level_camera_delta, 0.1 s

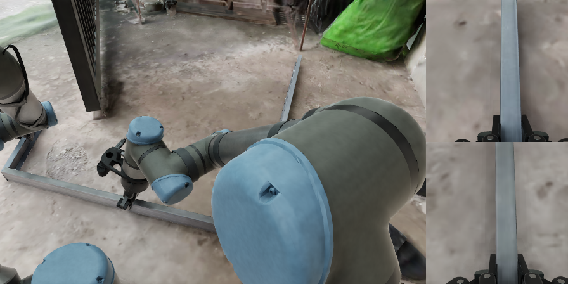R -246 670 500, -33 94 10, 28 0 96, 21. L -693 669 794, -6 87 49, 99 0 13, 21. Camera 706, 0 66 75, 100 1 0

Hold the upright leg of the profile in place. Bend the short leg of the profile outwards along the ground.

R500500500500500500479 L482499498501489500479
